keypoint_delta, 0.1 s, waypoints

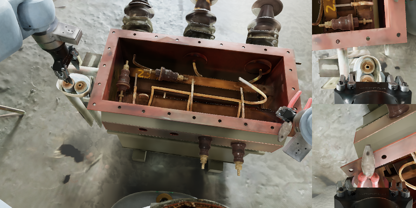R 423 699 249, 30 88 37, -79 1 61, 67. L -274 687 404, 1 100 0, -25 0 -97, 55. Camera 1380, 0 92 40, 100 0 0

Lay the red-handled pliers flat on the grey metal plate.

R502501503466502523529500474 L500500500500501505498501496
